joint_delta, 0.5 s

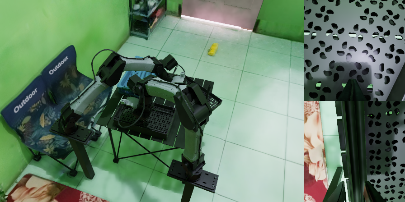R joints 63 97 72 -60 -7 -27, 131 -14 107, -5 14 -99, 100 0 -5, 19. L joints -36 147 121 -37 27 41, 434 -99 23, 7 -61 -79, -99 -12 0, 0. Camera -497 -318 1034, 61 25 -75, 37 -93 0

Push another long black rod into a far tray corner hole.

R528483441603500488499 L500502496492494502500
